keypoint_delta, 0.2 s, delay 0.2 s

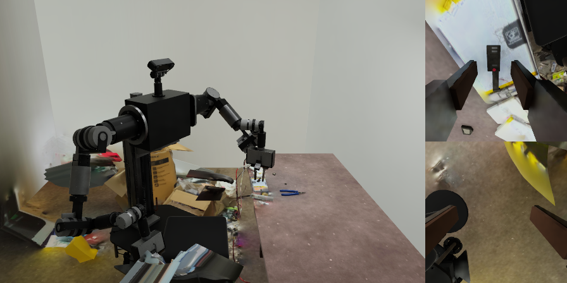R -250 1043 1208, 18 98 -11, -62 2 -79, 74. L 248 809 1650, 0 100 0, -90 0 43, 35. Base. Camera 830, 0 34 94, 100 0 0

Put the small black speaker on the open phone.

R500500500500500500500500500 L500485501504500498496500502 B500500500
